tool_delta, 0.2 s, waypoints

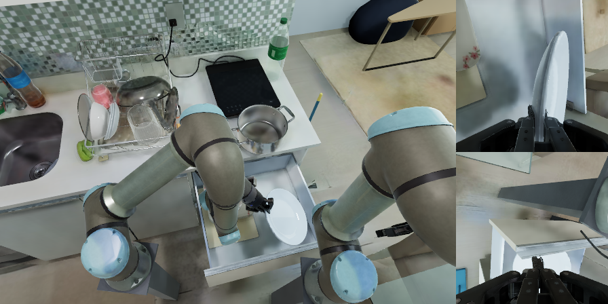R 550 906 258, -53 85 3, -81 -50 -32, 0. L 195 1100 408, 55 83 -9, 83 -55 1, 9. Camera 949, 2 84 55, 100 -2 0

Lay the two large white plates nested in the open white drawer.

R500500500500500500501 L497473511499497504491
